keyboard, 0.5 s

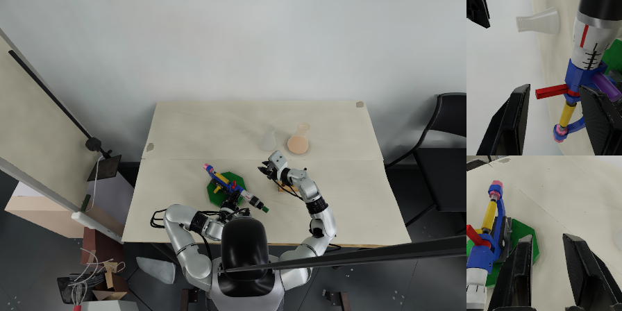R 91 852 485, -71 41 58, 65 5 76, 24. L -9 902 385, 36 33 87, -19 94 -28, 40. Camera 1053, -2 85 53, 100 3 0

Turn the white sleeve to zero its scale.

L> d9 f23 s4 i2 e1 l1 z2
